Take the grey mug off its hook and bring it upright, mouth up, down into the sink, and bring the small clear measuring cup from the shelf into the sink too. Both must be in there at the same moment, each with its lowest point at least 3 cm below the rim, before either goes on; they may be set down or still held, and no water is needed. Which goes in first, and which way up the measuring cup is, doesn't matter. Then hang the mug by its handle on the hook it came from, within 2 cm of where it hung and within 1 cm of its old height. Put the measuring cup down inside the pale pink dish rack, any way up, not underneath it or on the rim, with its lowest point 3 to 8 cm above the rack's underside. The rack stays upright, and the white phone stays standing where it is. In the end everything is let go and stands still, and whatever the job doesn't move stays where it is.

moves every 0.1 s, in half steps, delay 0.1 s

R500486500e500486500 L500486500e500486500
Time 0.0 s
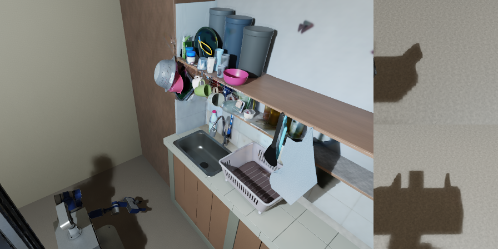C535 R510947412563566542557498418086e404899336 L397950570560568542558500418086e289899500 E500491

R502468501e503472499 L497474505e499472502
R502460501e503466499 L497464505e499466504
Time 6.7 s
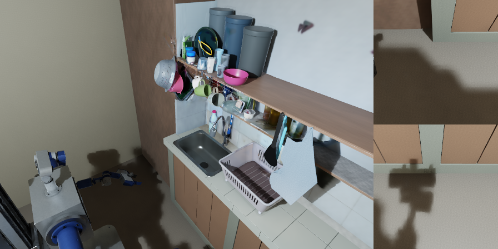C535 R510857413563565543557498418086e404810336 L397861570560568542558500419086e289810500 E500515

R454406549512488496500 L494420505503498495500
R450404551512488496500 L492418504502498497500
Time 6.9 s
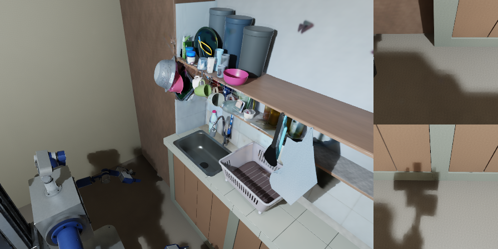C535 R505846419562562549561501421086e402810335 L396852571561566544559500419086e288810501 E500515

R450402551514488497500 L491412506503498495500
R450402551514488497500 L490410508
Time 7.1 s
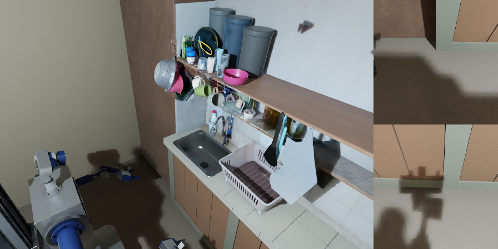C535 R499835424560558555565505424086e402810335 L395842572561565545560500420086e288810502 E500515

R450402551515490496500 L491410506504500498500
R449402552515490496500 L493408507505498496500
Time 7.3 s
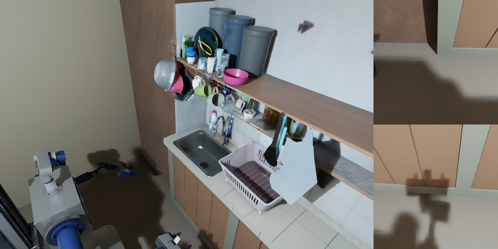C535 R495828428559556559567507426086e401811336 L394835573562564546560500420086e288810504 E500515

R447402551514488497500 L493410507503498495500
R450400551514488497500 L493410507503498495500
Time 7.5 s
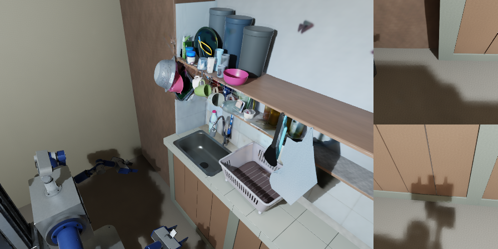C535 R490818433557552564570510429086e401811338 L393826573562563547560500420086e290810506 E500515

R452400552514488497500 L493410507503498495500
R449398552515488496500 L493408507503498495500
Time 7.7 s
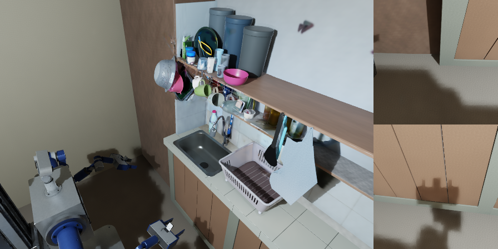C535 R484807439554548569573513433086e402811342 L392816574563561548561500421086e292809508 E500515

R449398552515488496500 L493406507505498496500
R450400551512488496500 L491408506
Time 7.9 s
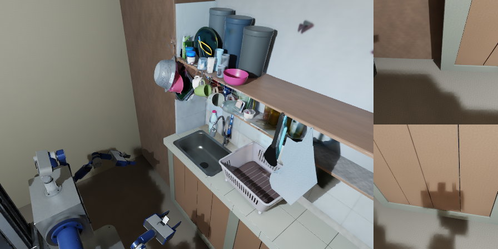C535 R477794446551542575577517438086e404810348 L391804575563559550562500421086e297808513 E500515

R450398551512488496500 L491408506503500495500
R450398551515490496500 L493406507505498493500
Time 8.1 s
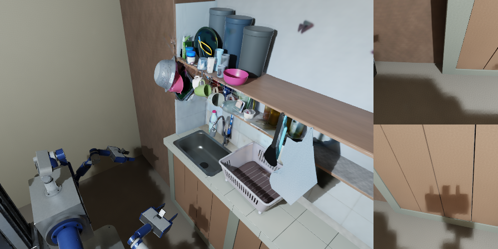C535 R473786450549539578579518442086e405810353 L390797575564558551562501422086e301807517 E500515

R452398552515490496500 L493408507503498495500
R449398552514488497500 L493406507503498495500
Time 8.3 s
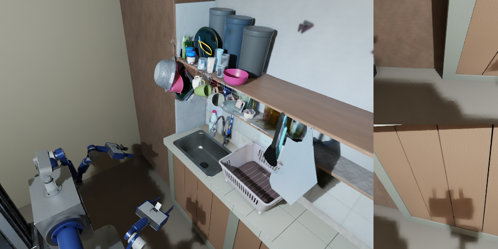C535 R467773457546533583582520447086e407807362 L389785576565556552562501422086e308804523 E500515

R449398552515488496500 L493406507
R450398551515488496500 L493406507505500496500
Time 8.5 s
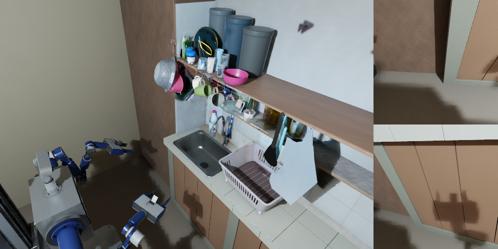C535 R463765461543529585584522450086e409805368 L388778577565555553563501422086e312801528 E500515

R450398551514488497500 L493404507506498495500
R450398551514488497500 L493406507503498495500e572438543
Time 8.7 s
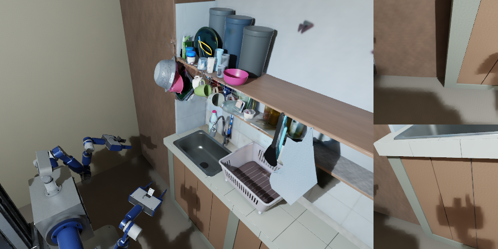C535 R456752468538523589587523457086e410801378 L387766578565552555564501423086e321793535 E500515

R450398551515488496500 L493406507503498495500e573430539
R447398551515488496500 L494406505503498495500
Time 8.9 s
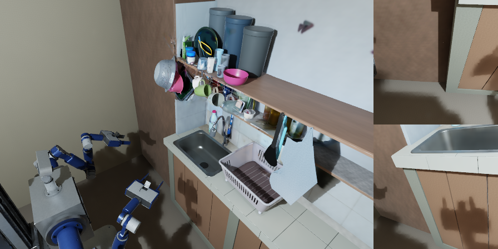C535 R451741473535518592589524462086e411796386 L386756579566550556564501423086e328786540 E500515

R447398551514490497500 L493406507503498495500
R449398550514490497500 L491406506503498495500
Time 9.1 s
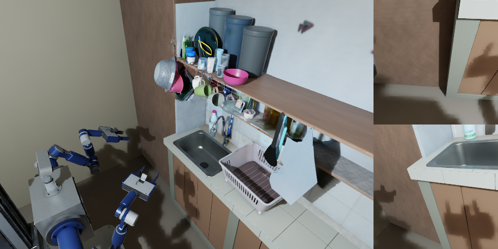C535 R447733477532514594590525465086e411792391 L386749579566549556564501423086e333780543 E500515

R450402548515488496500e508448552 L492416504503500495500
R454406546515488496500e508450545 L494424505503500495500
